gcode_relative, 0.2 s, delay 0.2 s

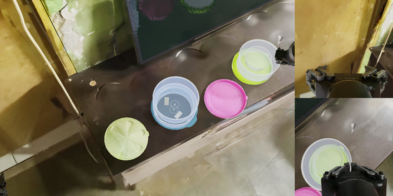R 405 -616 74, 28 -18 -94, -65 -76 -5, 5. L 419 346 228, 78 -21 -58, -26 -97 0, 102. Camera 108 32 1093, 34 -17 -92, -44 -90 0

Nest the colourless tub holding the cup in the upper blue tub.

T1 G91 G1 X0.1 Y0.1 Z1.2 A0.0 B0.0 C0.0 S0.0
